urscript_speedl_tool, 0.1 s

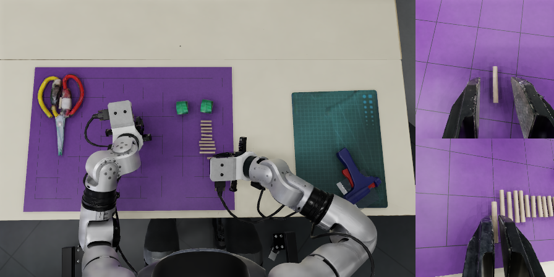R 37 837 103, -64 73 25, 0 -32 95, 4. L -168 836 194, -10 77 63, 99 -1 16, 27. Camera 864, 2 98 18, 100 -2 0

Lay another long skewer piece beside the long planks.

speedl(in_tool([0.000, 0.000, 0.000, 0.00, 0.00, 0.00]), a=5) # right
rq_move(255) # right
speedl(in_tool([0.000, 0.000, 0.000, 0.00, 0.00, 0.00]), a=5) # left
rq_move(173) # left
